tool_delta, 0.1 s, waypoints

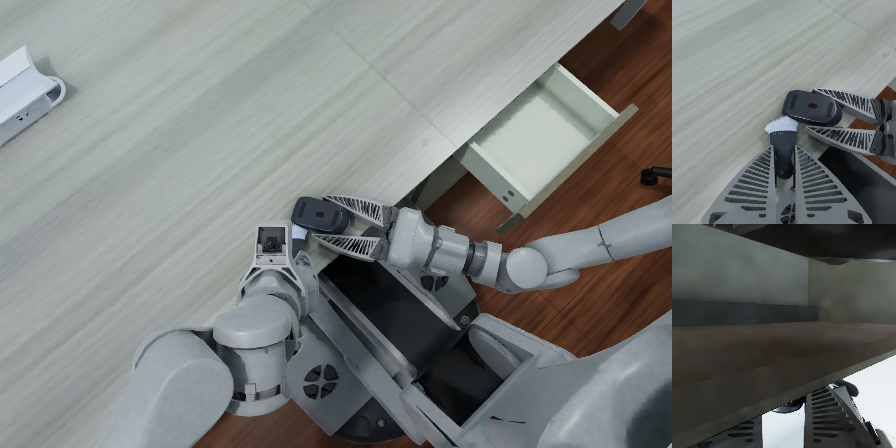R -17 794 232, -96 -7 26, -26 0 -97, 58. L -73 763 157, 1 89 45, 100 -1 0, 24. Camera 816, 0 96 27, 100 0 0

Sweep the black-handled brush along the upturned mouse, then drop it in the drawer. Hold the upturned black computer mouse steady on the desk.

R506501498500502500460 L504489500501501500476
